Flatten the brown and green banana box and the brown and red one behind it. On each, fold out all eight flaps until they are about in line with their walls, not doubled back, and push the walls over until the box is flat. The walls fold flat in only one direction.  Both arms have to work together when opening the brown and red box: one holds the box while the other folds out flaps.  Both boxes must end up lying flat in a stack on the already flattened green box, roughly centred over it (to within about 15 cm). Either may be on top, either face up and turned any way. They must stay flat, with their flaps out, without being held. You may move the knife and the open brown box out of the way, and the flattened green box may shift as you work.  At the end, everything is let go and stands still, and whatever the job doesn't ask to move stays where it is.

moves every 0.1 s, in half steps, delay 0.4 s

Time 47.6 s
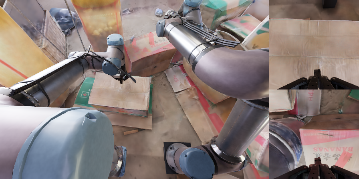C565 R565645428497592539405509472000 L475670340498599484401500511001

R517482453495506504500
R517482453495506504500
R517482453495506504500
R514484458497504503500
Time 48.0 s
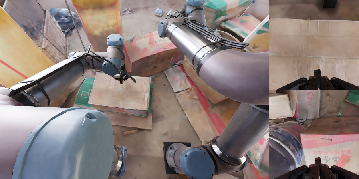C565 R567643423497592538404508474000 L475670340498599484401500511001

R514482458497504503500
R516482457497504503500
R517482456497506503500
R516482454495506504500
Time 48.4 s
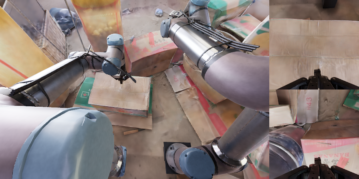C565 R569641417496593536403506476000 L475670340498599484401500511001

R517482453495506504500
R517482453495506504500
R517482453495506504500
R514484458497506503500
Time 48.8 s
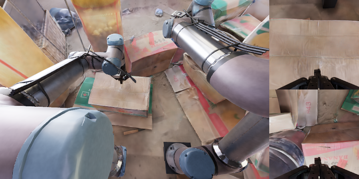C565 R570639413496593535403504477000 L475670340498599484401500511001

R514484458497504503500
R516482457497504503500
R517482456497504503500
R516482454494506502500
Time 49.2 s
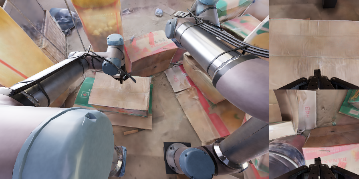C565 R572637407495594534402502479000 L475670340498599484401500511001

R517482453494506502500
R517482453494506502500
R517482453495506504500
R514484458497506503500
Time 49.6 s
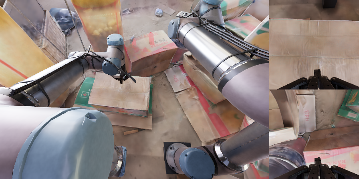C565 R574636403495594532402501481000 L475670340498599484401500511001

R514484458497506503500
R516484457497506503500
R516484454495506504500
R517482453495504504500
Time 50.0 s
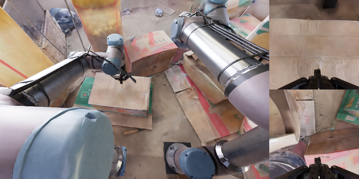C565 R576634397494595530401499483000 L475670340498599484401500511001

R517482453495504504500
R517482453495504504500
R516482451495506504500
R514484458497506503500
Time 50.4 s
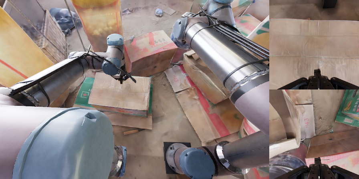C565 R577632393494596529401498485000 L475670340498599484401500511001

R514484458497506503500 L506498510500498500500
R514484458497506503500 L513494521503494500500
R516484457497506503500 L516492531503492500500
R516484454495504504500 L522490537503490500500
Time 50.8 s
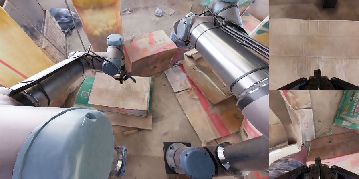C565 R579630387493596527401496487000 L475670340498599484401500511001

R516484454495504504500 L523488541503488500500
R516484454495504504500 L524488543503488500500
R516484454495506504500 L524488543503488500500
R514484456497506503500 L523488541503488500500
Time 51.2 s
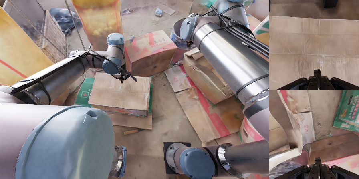C565 R581628383492596526401495489000 L476669342498599485400500508001

R514484456497506503500 L523488541503488500500
R514484456496506501500 L523488541503488500500
R516484454496506501500 L524488543503488500500
R516484454494506502500 L524488543503488500500
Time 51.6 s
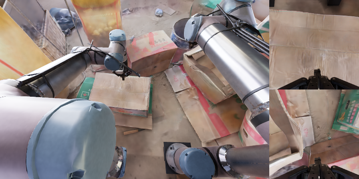C565 R582626377491597524401493491000 L478668347499599486400499503001

R516484454495506504500 L524488543504488499500
R516484454495504504500 L524488543504488499500
R516484454495504504500 L524488543504488499500
R516484457497504503500 L523488541503488500500
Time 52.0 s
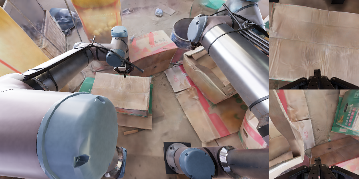C565 R584625372491597523400492494000 L481667352500599487400499498001

R514484456497504503500 L523488541503488500500
R514484456497506503500 L523488541503488500500
R516484454497506503500 L524488543503488500500
R516484454495506504500 L524488543503488500500
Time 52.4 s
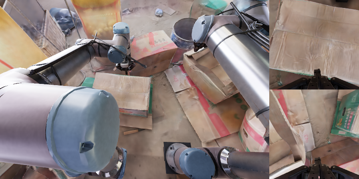C565 R586623367490597521401491496000 L484665357500599489400500493001

R516484454495506504500 L524488543504488502500
R516484454495506504500 L524488543504488502500
R516484454495506504500 L524488543504488502500
R514484456497504503500 L523488541503490500500
